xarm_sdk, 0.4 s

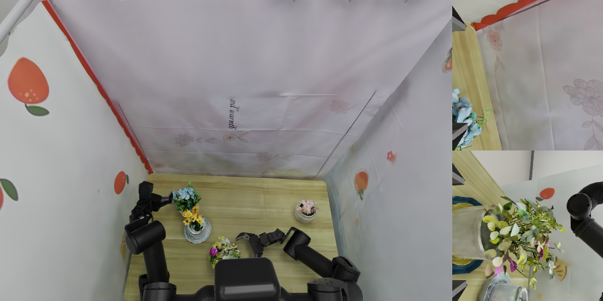R 211 -16 65, -33 92 -23, 94 34 0, 106. L 465 331 247, 80 -21 -56, -27 -96 -1, 107. Camera 59 47 1329, 49 -1 -87, -1 -100 1
right.set_servo_cartesian([210.9, -15.8, 65.0, 180.0, -77.0, 109.8])
right.set_gripper_position(849)
left.set_servo_cartesian([464.9, 330.5, 247.2, -178.6, -55.9, -16.6])
left.set_gripper_position(850)

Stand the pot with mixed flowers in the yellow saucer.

right.set_servo_cartesian([214.8, -20.8, 66.9, 179.2, -76.9, 110.4])
right.set_gripper_position(850)
